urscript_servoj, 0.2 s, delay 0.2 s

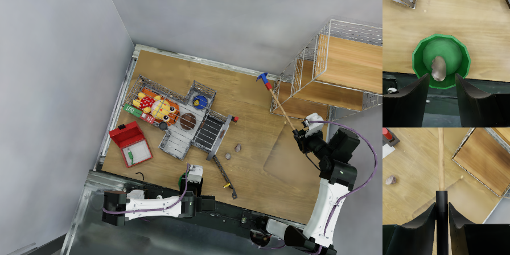R joints -6 94 103 -60 -26 -39, 403 -296 274, 62 37 -69, 62 -77 13, 18. L joints -79 83 60 -64 -30 -81, 104 76 93, 49 5 -87, 7 -100 -2, 40. Camera 172 93 1117, 19 4 -98, 23 -97 0
servoj([-0.1087, 1.6345, 1.7971, -1.0416, -0.4582, -0.6822]) # right
rq_move(199) # right
servoj([-1.3774, 1.4517, 1.0475, -1.1168, -0.5233, -1.4175]) # left
rq_move(129) # left

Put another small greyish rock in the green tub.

rq_move(255) # right
servoj([-1.2438, 1.5713, 1.2977, -1.0954, -0.4835, -1.0907]) # left
rq_move(106) # left
